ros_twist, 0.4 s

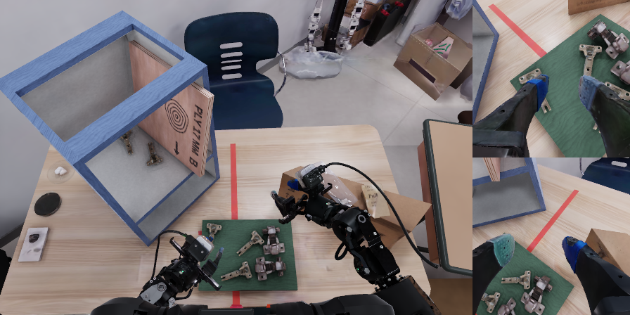R 326 -113 237, 65 59 -47, 59 -79 -16, 50. L 223 56 127, 66 -57 -49, -68 -73 -8, 32. Camera -2 1 925, 52 0 -85, -2 -100 -1

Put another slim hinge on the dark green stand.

right_twist: {linear: {x: 0.000, y: 0.000, z: 0.000}, angular: {x: 0.00, y: 0.00, z: 0.00}}
right_gripper: {position: 0.050}
left_twist: {linear: {x: 0.103, y: 0.058, z: 0.062}, angular: {x: -0.02, y: 0.02, z: 0.51}}
left_gripper: {position: 0.032}
